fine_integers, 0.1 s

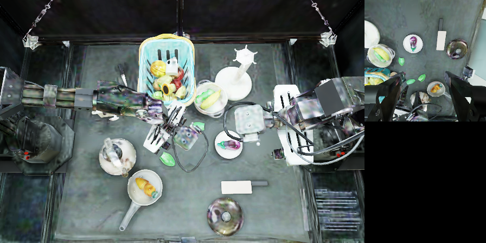R -62 -201 353, 0 9 -100, -100 -4 0, 61. L -12 11 164, -16 -39 -91, 82 -56 10, 44. Camera -205 2 910, 31 -1 -95, -1 -100 1
-6248,-20111,35334,-22162,21285,1018,6120,-1153,1068,16358,25076,12819,-4689,4447

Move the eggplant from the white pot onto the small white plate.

-6248,-20112,35333,-22171,21285,1020,6120,-1161,1285,15927,25104,13061,-4596,4450
